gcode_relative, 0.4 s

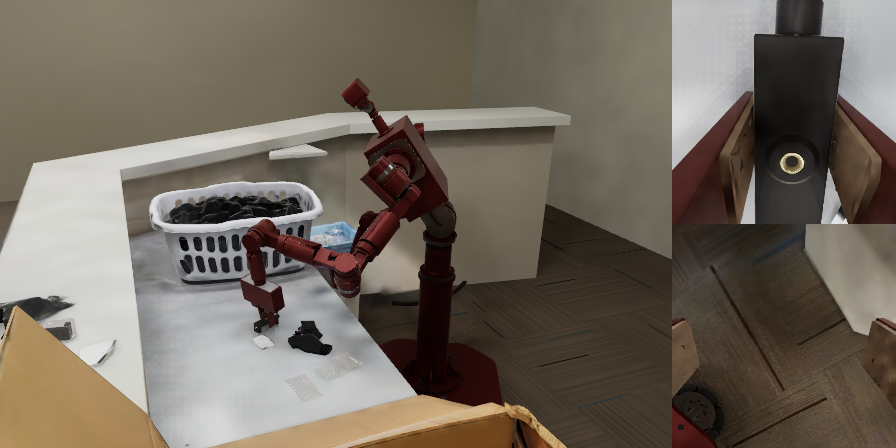R 415 -418 -266, 31 -1 -95, -1 -100 1, 74. L 522 583 22, -9 -14 -99, -84 55 0, 25. Base. Camera 62 2149 933, 15 -93 -34, -99 -16 0

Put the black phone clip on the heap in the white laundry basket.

T2 G91 G1 X-0.2 Y-1.0 Z23.8 A0.0 B0.2 C-0.2 S0.0
